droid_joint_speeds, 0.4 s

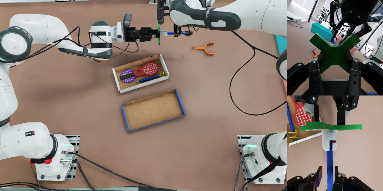R joints 26 32 15 -85 -11 115 -45, 561 -104 207, 0 -2 -100, 100 -3 0, 28. L joints 13 62 -51 -97 -81 133 119, 566 -13 197, -1 -100 4, -86 3 51, 50. Camera -65 22 1036, 33 4 -94, 1 -100 -4

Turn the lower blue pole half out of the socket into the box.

[0.01, 0.02, 0.00, 0.02, 0.00, -0.02, 0.01, 0.67, 0.00, -0.01, 0.00, 0.00, 0.00, 0.00, 0.00, 0.89]
